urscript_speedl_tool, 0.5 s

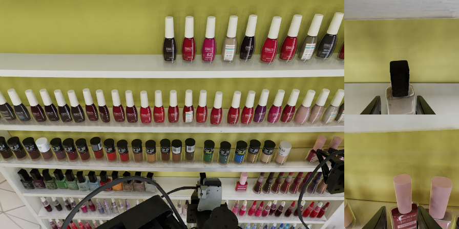R 374 438 380, -16 10 98, 99 2 16, 29. L 82 591 384, 0 17 98, 100 1 0, 33. Camera 503, -1 63 78, 100 1 0

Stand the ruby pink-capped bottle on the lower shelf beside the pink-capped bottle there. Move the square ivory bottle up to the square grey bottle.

speedl(in_tool([0.005, -0.009, 0.059, 0.07, -0.18, -0.03]), a=5) # right
rq_move(175) # right
speedl(in_tool([0.009, -0.003, 0.037, 0.05, -0.06, -0.02]), a=5) # left
rq_move(166) # left
